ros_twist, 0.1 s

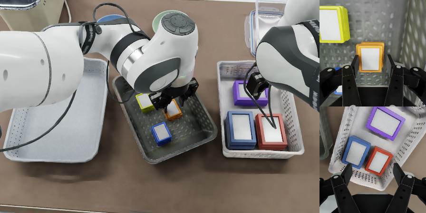R 453 -238 170, 0 -1 -100, 47 -88 0, 77. L 463 1 41, 0 0 -100, 47 -88 0, 51. Camera 11 -2 858, 48 4 -88, 8 -100 -1

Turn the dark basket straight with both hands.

right_twist: {linear: {x: 0.000, y: 0.000, z: 0.000}, angular: {x: 0.00, y: 0.00, z: 0.00}}
right_gripper: {position: 0.075}
left_twist: {linear: {x: -0.001, y: 0.002, z: 0.022}, angular: {x: 0.00, y: 0.00, z: 0.00}}
left_gripper: {position: 0.052}
